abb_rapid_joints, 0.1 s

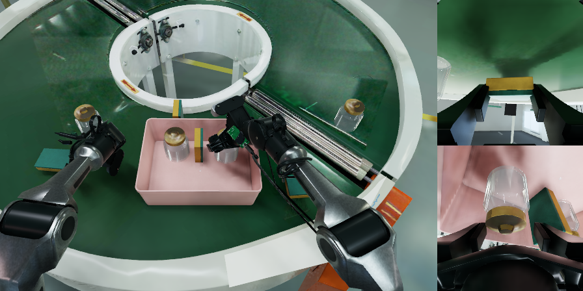R joints 25 127 -109 11 39 -12, 527 -28 95, 55 34 -76, -53 85 0, 69. L joints -9 129 -96 49 67 70, 474 393 44, 20 67 -72, -98 20 -8, 53. Camera 16 5 756, 58 -2 -81, -1 -100 2
T_ROB_R: MoveAbsJ [24.8,127.3,-109.4,10.6,39.1,-12.2], vmax, fine, tool0;
T_ROB_R: g_MoveTo 69.4;
T_ROB_L: MoveAbsJ [-9.4,128.6,-96.1,48.9,67.5,70.0], vmax, fine, tool0;
T_ROB_L: g_MoveTo 53.2;

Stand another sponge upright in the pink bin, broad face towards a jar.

T_ROB_R: MoveAbsJ [24.3,125.4,-112.3,9.9,44.8,-10.9], vmax, fine, tool0;
T_ROB_R: g_MoveTo 70.8;
T_ROB_L: MoveAbsJ [-11.9,120.8,-96.0,45.3,64.5,59.7], vmax, fine, tool0;
T_ROB_L: g_MoveTo 48.1;
